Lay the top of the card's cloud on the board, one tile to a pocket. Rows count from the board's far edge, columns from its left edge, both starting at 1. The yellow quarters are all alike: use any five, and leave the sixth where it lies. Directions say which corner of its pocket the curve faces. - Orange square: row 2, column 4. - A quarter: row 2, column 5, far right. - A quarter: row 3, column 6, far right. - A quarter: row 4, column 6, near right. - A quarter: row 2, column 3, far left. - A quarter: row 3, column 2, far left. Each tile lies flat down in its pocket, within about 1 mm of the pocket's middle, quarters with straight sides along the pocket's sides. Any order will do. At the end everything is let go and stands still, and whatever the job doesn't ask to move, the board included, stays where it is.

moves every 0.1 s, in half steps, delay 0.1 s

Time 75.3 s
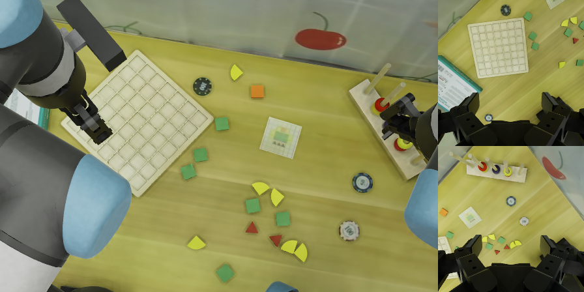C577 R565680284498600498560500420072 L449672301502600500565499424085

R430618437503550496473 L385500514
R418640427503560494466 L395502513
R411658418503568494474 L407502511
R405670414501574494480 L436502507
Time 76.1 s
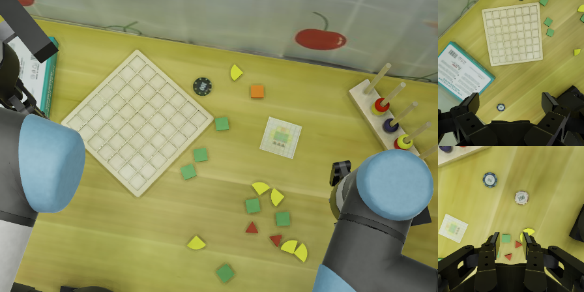C577 R545715267503600500510500400032 L432672303502600500565499424085

R427666429499572492500
R446650444499564494500
R458634456499558494500
R474606470499544496500
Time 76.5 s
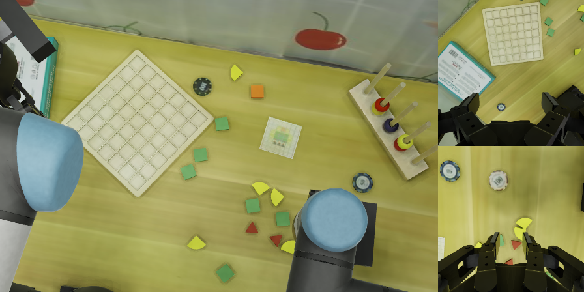C577 R537734260506600499480500402032 L432672303502600500565499424085

R485582480498534498500
R492558485498522498500
R495540489498514500500
R497526492498508500500
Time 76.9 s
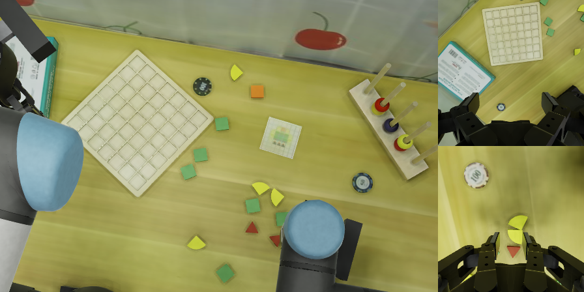C577 R535743258507600498467501406032 L432672303502600500565499424085

R497516492
R499510494
R499508494
R499506494
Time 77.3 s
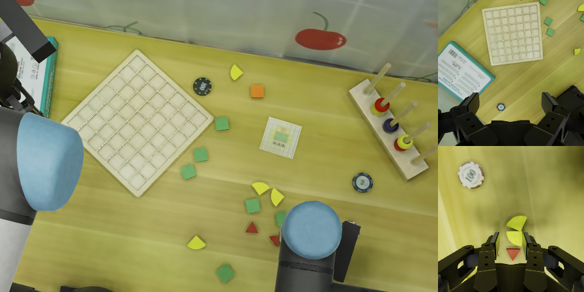C577 R535744258507600498465501406032 L432672303502600500565499424085

R499504494
R499502496
hold
hold
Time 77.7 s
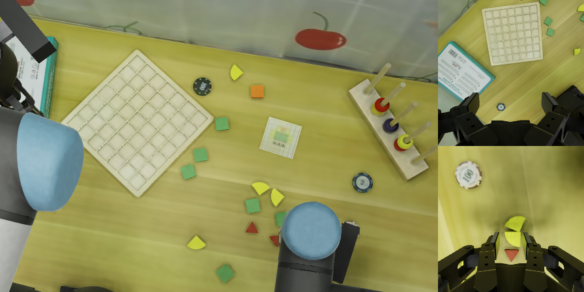C577 R535745257507600497465500406032 L432672303502600500565499424085

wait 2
R500508500
R500514498
R500520498
R500522498
R500522500
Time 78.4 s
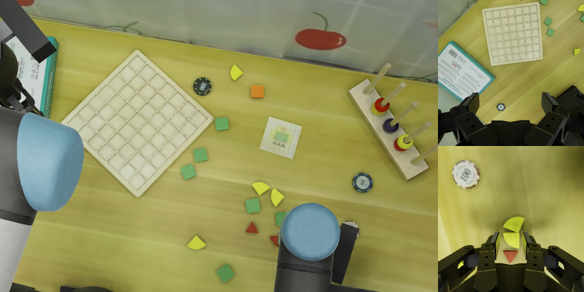C577 R535746257507600497465500406032 L432672303502600500565499424085

R500520500
R500516502
R500512502
R500508502
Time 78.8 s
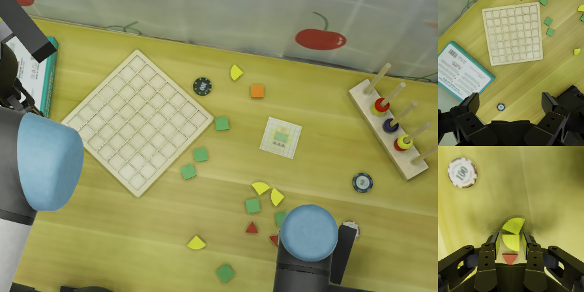C577 R535749257507600497465500406032 L432672303502600500565499424085

R500506500
hold
hold
hold
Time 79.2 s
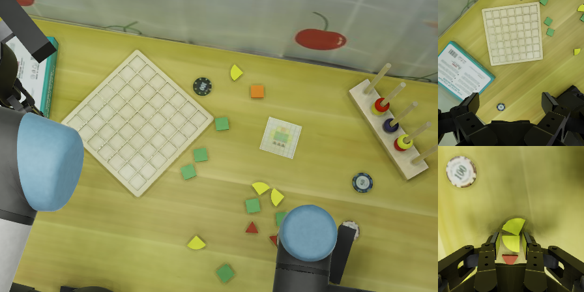C577 R535749257507600497465500406032 L432672303502600500565499424085

hold
hold
hold
R500500500500500500492
R500500500500500500492
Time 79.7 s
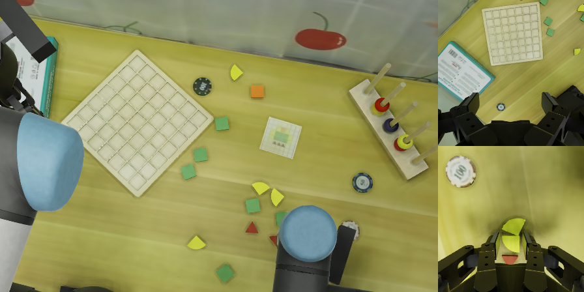C577 R535749257507600497465500406032 L432672303502600500565499424085

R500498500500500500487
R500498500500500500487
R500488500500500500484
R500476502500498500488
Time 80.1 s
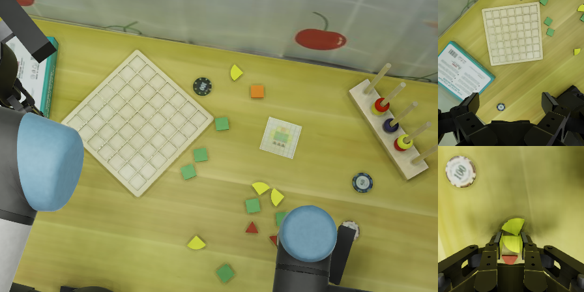C577 R535749257507600497465500406023 L432672303502600500565499424085

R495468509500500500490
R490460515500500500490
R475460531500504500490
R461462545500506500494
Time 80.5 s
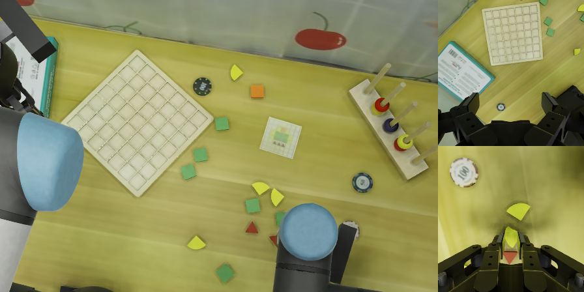C577 R534746257507600497466499406015 L432672303502600500565499424085

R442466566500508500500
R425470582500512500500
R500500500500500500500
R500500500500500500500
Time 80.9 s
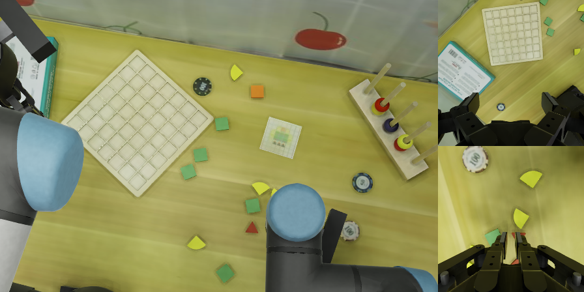C577 R528742264507600496462499407012 L432672303502600500565499424085

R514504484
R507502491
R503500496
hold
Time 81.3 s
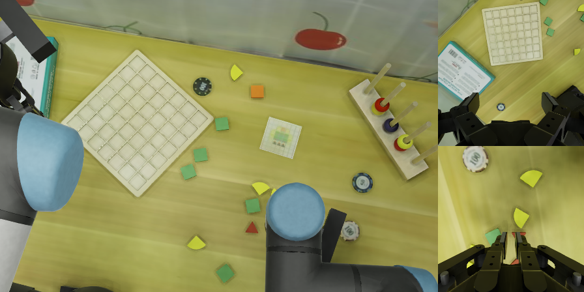C577 R529742263507600497463499407012 L432672303502600500565499424085

hold
hold
R507502493500500500519
R512502486500502500519
R522510473500502498519
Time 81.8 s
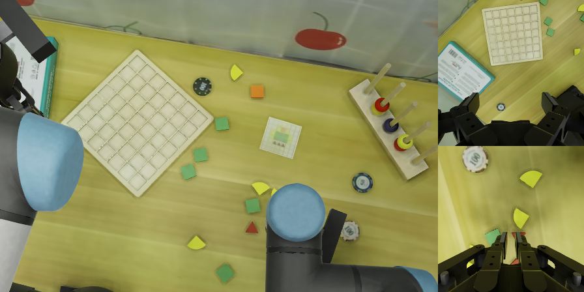C577 R530742262507600497463499407012 L432672303502600500565499424085

R529520464500502498519
R532526462500502498513
R530530462
R522528473
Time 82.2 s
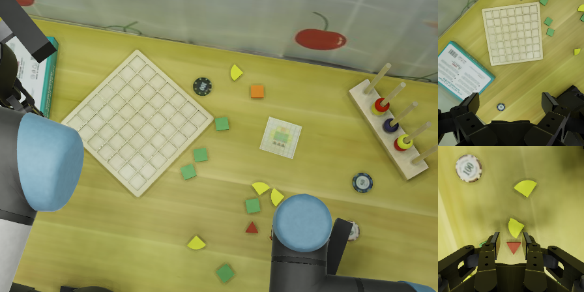C577 R533745258508600497462500407032 L432672303502600500565499424085

R514524484
R507516491
R505510497
R502506498
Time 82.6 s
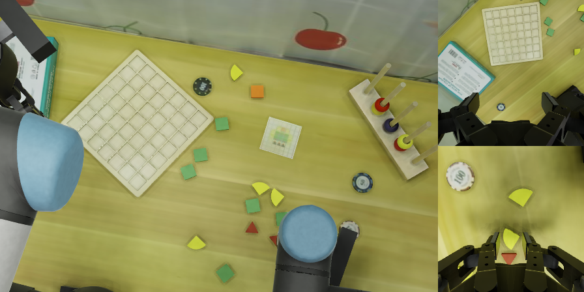C577 R535747256508600497462500407032 L432672303502600500565499424085

hold
hold
hold
hold
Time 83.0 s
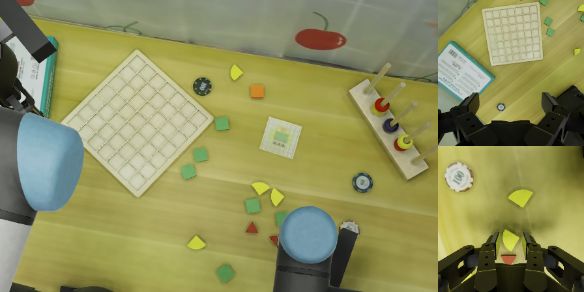C577 R535748256508600497462500407032 L432672303502600500565499424085

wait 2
R498504500
R498508500
R498510500
R498510500
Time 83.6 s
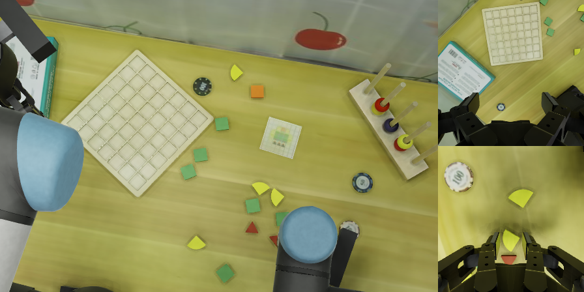C577 R535748256508600497462500408032 L432672303502600500565499424085

R498506500
R498504500
hold
hold
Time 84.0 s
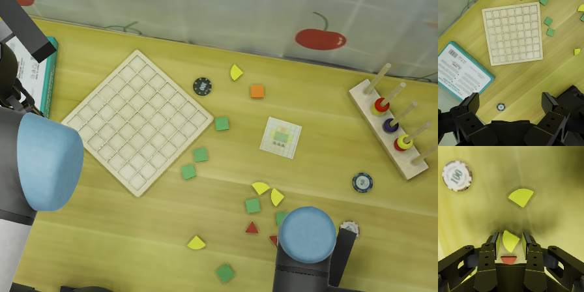C577 R535749256508600497462500408032 L432672303502600500565499424085

hold
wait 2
R500500500500500500493
R500500500500500500493
R500500500500500500487
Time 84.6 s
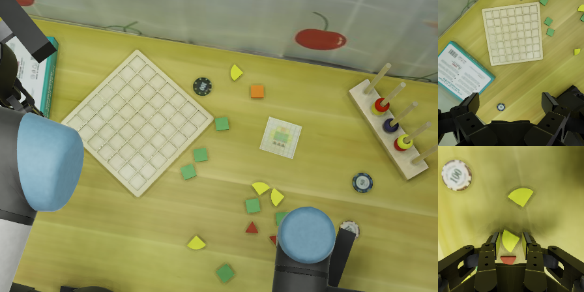C577 R535749256508600497462500407032 L432672303502600500565499424085

R500500500500500500487
R500498500500500500490
R500498500500500500494
hold
